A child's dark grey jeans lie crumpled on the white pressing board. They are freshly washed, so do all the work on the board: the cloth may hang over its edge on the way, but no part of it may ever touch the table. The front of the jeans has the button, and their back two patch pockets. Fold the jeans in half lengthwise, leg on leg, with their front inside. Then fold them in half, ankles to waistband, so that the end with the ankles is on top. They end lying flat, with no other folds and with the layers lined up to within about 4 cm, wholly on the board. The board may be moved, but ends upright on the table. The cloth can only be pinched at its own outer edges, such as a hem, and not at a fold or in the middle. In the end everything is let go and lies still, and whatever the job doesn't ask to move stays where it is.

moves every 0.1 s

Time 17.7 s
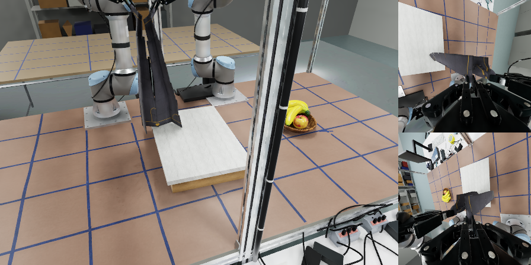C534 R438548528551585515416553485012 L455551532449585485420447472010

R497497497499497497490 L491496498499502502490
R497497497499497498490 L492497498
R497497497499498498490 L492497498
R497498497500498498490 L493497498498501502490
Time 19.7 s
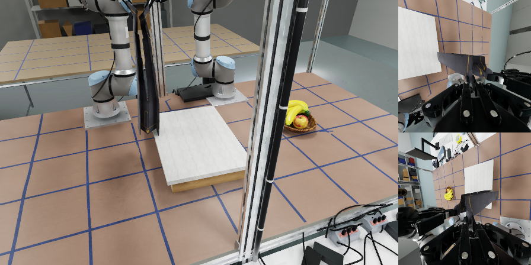C534 R436545527555582516421557478012 L450549530445582484421443478010

hold
hold
hold
hold
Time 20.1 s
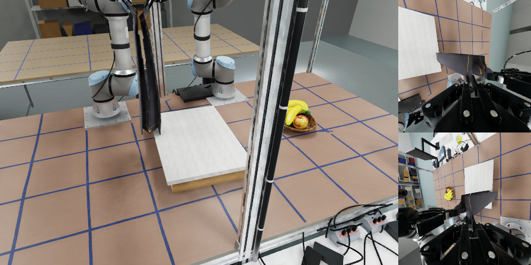C534 R436545526555582516421557478012 L450549530445582484421443478010

hold
hold
hold
hold
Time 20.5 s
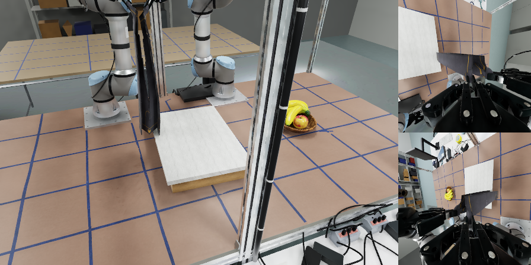C534 R436545526555582516421557478012 L449549530445582484421443478010

hold
hold
hold
hold
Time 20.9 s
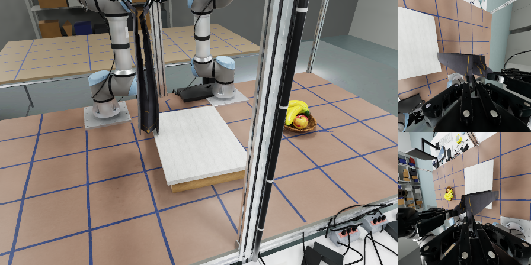C534 R436545526555582516421557478012 L449549530445582484421443478010

hold
hold
hold
hold
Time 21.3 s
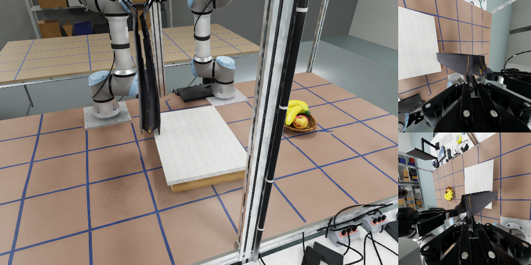C534 R436545526555582516421557478012 L449549530445582484421443478010

hold
hold
hold
hold
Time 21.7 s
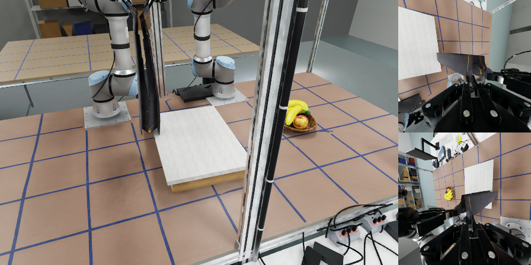C534 R436545526555582516421557478012 L449549530445582484421443478010

hold
hold
hold
hold
hold
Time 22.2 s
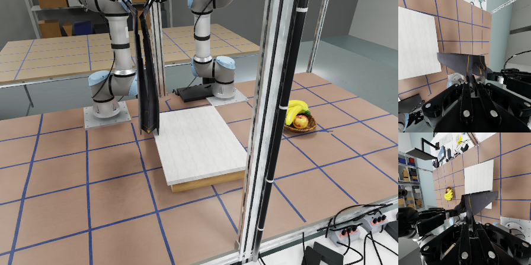C534 R436545526555582516421557478012 L449549530445582484421443478010

hold
hold
hold
hold
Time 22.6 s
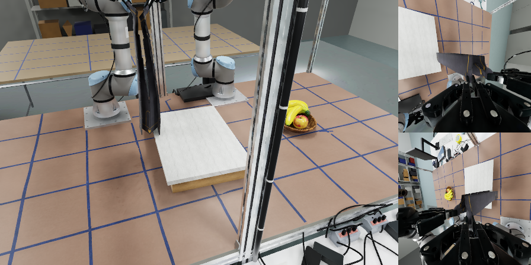C534 R436545526555582516421557478012 L449549530445582484421443478010

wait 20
R499500494500505500490 L503499496500495500490
R497500488500510500490 L507498492500490500490
R496500486500512500490 L508497490500488500490
R496500483500515500490 L511497487500484500490
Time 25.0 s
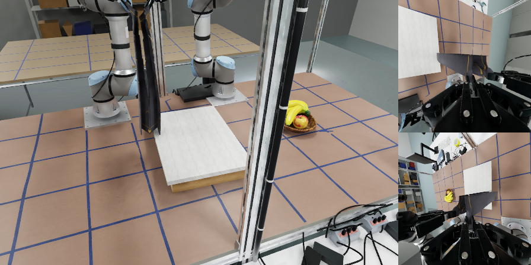C534 R436545524555582513420557483012 L450549529446582481422443473010

R496500480500517500490 L513497485500482500490
R496500481500517500490 L513497485500483500490
R496500480500518500490 L515497484500482500490
R496500479500518500490 L516496483500482500490
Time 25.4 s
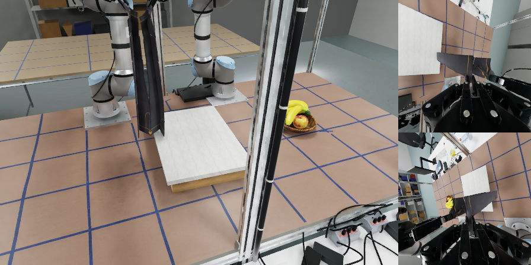C534 R435545520557582505418557494012 L453548525450582474427443462010

R496500477499518500490 L517496482500481500490
R497500480499515500490 L514497485500484500490
R497500480500516500490 L514497484500484500490
R497500479500516500490 L515497484500484500490
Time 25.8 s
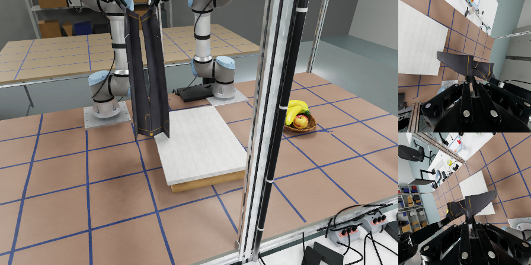C534 R434545514557582497418557505012 L457547522454582467433443452010

R497500478500517500490 L516497482500483500490
R497500480500515500490 L514497484500485500490
R496500479500516500490 L515497483500484500490
R496500479500517500490 L515498483500483500490
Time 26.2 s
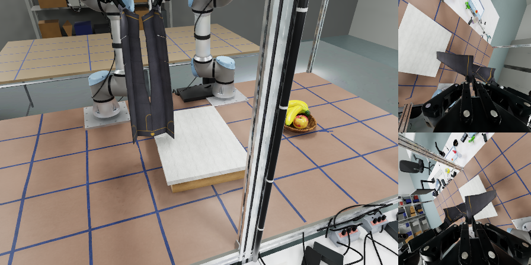C534 R433545509556582489419557516012 L460546518459582461440443444010

R496500477500519500490 L516498481500481500490
R496500482500516501490 L513499484500485500490
R497501481500518501490 L513499484500483500490
R497501481500519501490 L513499484500481500490
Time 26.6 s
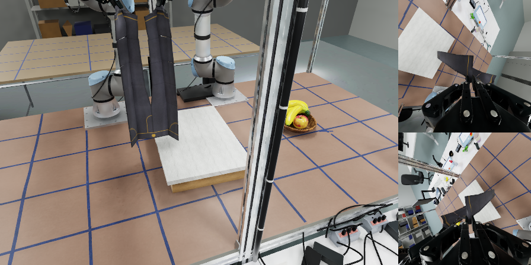C534 R432545504553583481422556528012 L464546514464582456449443436010

R497500482500518500490 L512499484500482500490
R498500481500521500490 L512499484500479500490
R498500482500522500490 L511500484500478500490
R498500484500520500490 L510500486500480500490
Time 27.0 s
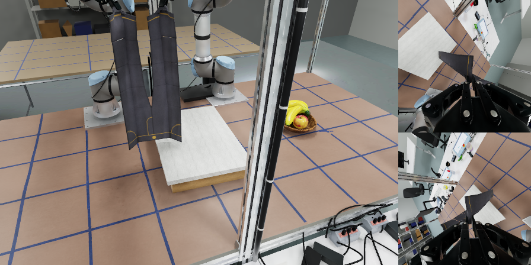C534 R431546500549583473428556540012 L467545510472582450460443428010

R498500485500521500490 L509500487500479500490
R498500486500520500490 L509500487500480500490
R499500487500520500490 L508500488501480500490
R499500490500516500490 L506500490500484500490
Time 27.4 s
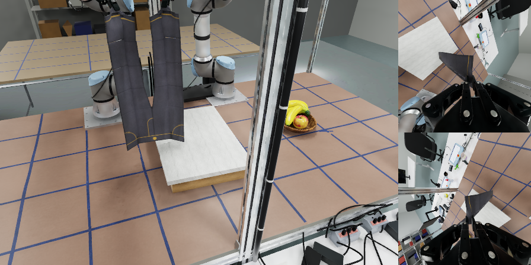C534 R431546496544583465436556552012 L469545508481582447473443422010

R499500491500515500490 L506500491500485500490
R499500491500515500490 L505501492500485499490
R499500491500515501490 L505501492500485499490
R499500492500515501490 L505501492500485500490
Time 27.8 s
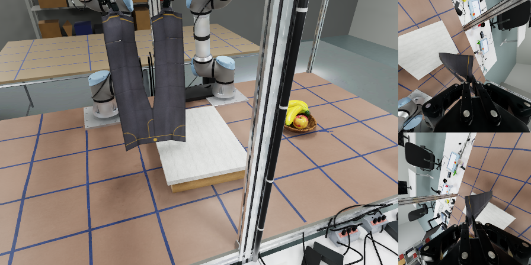C534 R431545494539583460442556560012 L471545506488583445483444419010

R499500493500512501490 L504501493501488500490
R499501493500511500490 L504501494500489500490
R499501494500511500490 L504501494500489500490
R499501494500511500490 L503501494500489500490
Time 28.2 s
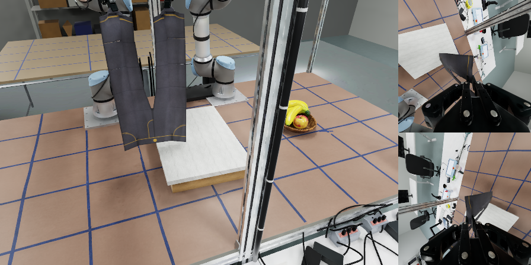C534 R430545492535583456448556565012 L472545504494583444491444418010

R499501494500511500490 L503501494500489500490
R499501494500511500490 L503501495500490500490
R500501495500510500490 L503501495500490500490
R500501495500510500490 L502500496501490500490
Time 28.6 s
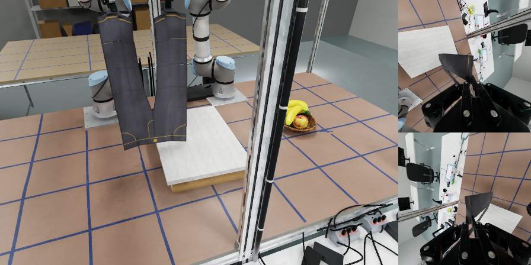C534 R430545491531583453455556569012 L473545503499583444498444417010

R500501495500510500490 L502500496501490500490
R500501495500511500490 L502500496501489500490
R499501495500511500490 L502501496500489500490
R499501495500512500490 L502501496500489500490
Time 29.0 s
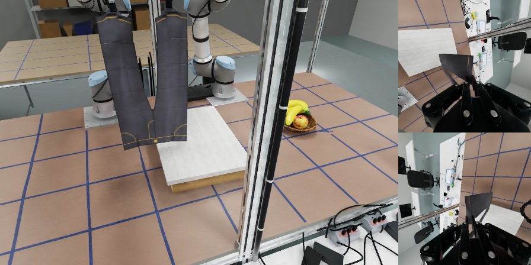C534 R430545490526583451461556573012 L473545502504583444506444417010

R499501496500510500490 L502501496500490500490
R499501496500513500490 L502501496500487500490
R500501496500515500490 L502501496500485500490
R500501496500518500490 L502501496500482499490
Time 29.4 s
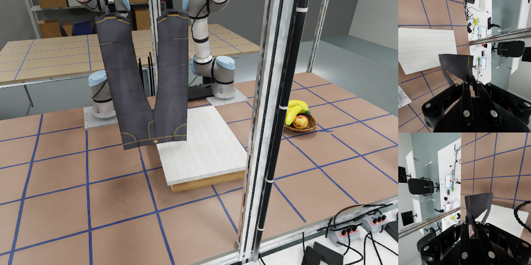C534 R430546489521583448469556577012 L474545502509583445514444418010

R500500497500515500490 L501501496500485499490
R500499498500511500490 L501501497500490499490
R500499499500506500490 L500501498500494500490
R500499499500503500490
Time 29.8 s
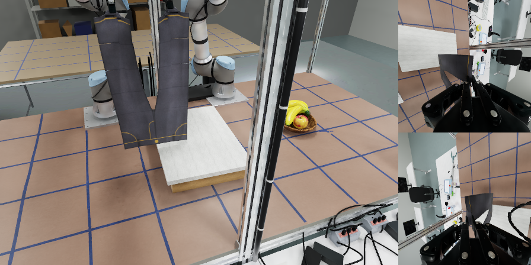C534 R430546488516583447476556580012 L475545501515583446522444420010

hold
hold
hold
hold
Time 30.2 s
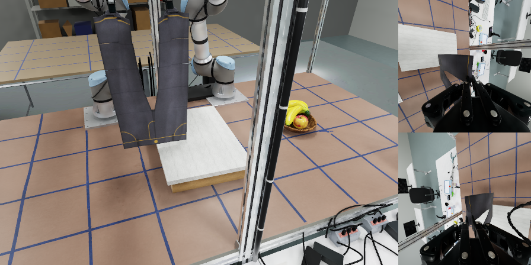C534 R430546488515583447477556580012 L474545501515583446523444420010

hold
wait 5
R506500502 L503500501
R511500503 L506500502
R515500504 L508500502
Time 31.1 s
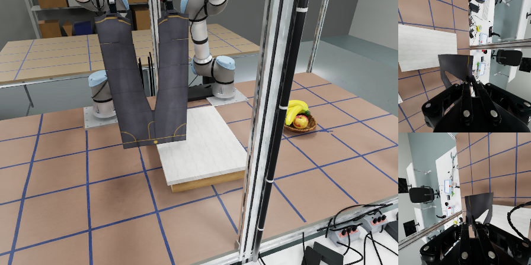C534 R431546488515583447477556580012 L475546501515583446523444420010

R518500505 L512499504
R521500506 L514499504
R522500506 L516499505
R523500506 L517499505
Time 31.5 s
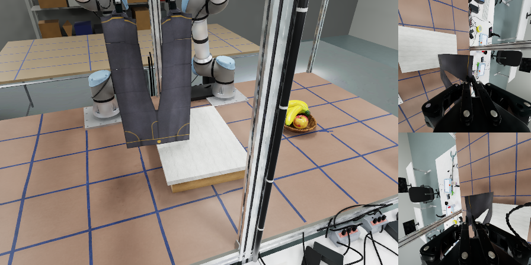C534 R436546490515583447477555580012 L477546502515583446523444420010

R524499506 L518498506
R519499505 L515498505
R519499505 L516499505
R520499506 L517499506
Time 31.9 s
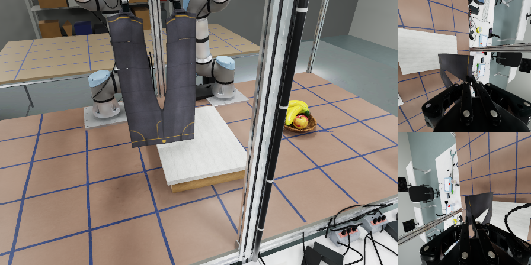C534 R441546491515583447477555580012 L481546503515583446523444420010

R521500506500500501490 L519499506501500500490
R523500506 L520499507
R524500507501500501490 L521499507
R524500507 L522499507502500501490
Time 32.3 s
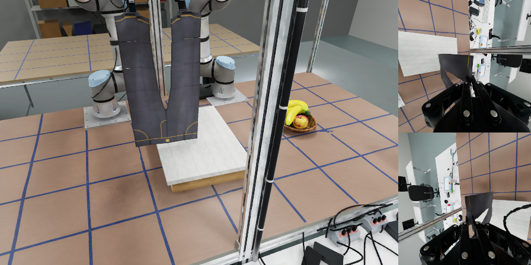C534 R445546492515583447477555580012 L485546504515583447523445420010

R519500506 L517499506
R519500505 L518499506
R519500505501501500490 L518499506
R521500506 L520499507
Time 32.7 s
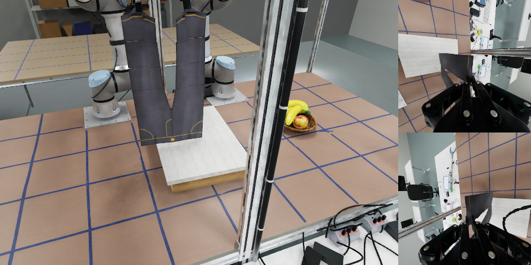C534 R451546494515584448476554581012 L490546505515584448523446419010

R522500507502501500490 L522499507
R523500507 L523499507501499500490
R524500507 L523499508
R524500507 L524499508
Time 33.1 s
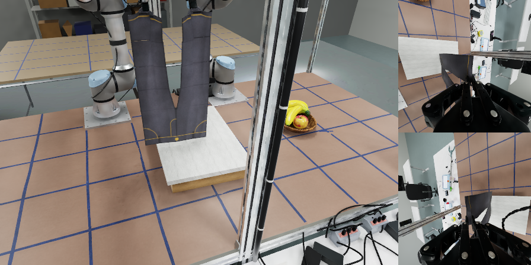C534 R456546495514585449477553581012 L495546507515584449523446419010

R524500507501500501490 L524499508502500501490
R524500507 L525499508
R524500507502500501490 L525499508
R524500507 L525500508
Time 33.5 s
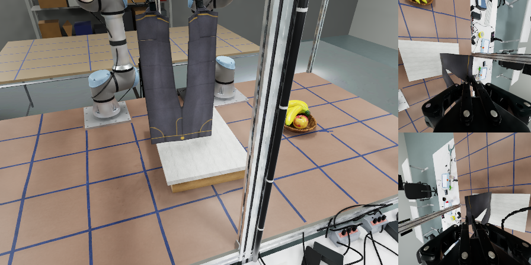C534 R461546497514585449476553582012 L500546508514585450523448418010

R522500506 L523500508501500500490
R522500507 L523499508501500500490
R522500507502500500490 L523499508502500500490
R523500507 L523499509
